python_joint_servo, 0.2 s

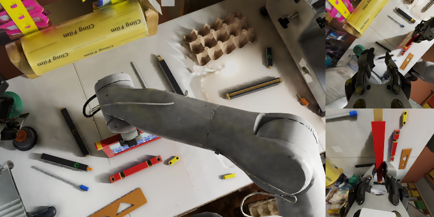R joints 51 -93 -44 -72 -138 38 -67, 436 -1 156, 0 1 -100, -100 2 0, 19. L joints 111 50 -122 -81 -42 -33 -46, 531 210 317, 42 -49 -76, -77 -64 0, 28. Camera 200 2 1063, 28 -12 -95, -39 -92 0
right.servo_j([0.890, -1.617, -0.769, -1.259, -2.417, 0.664, -1.173])
right.gripper.move(0.019)
left.servo_j([1.937, 0.869, -2.128, -1.419, -0.725, -0.576, -0.810])
left.gripper.move(0.028)

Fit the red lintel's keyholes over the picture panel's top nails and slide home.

right.servo_j([0.896, -1.599, -0.776, -1.278, -2.426, 0.671, -1.172])
right.gripper.move(0.004)
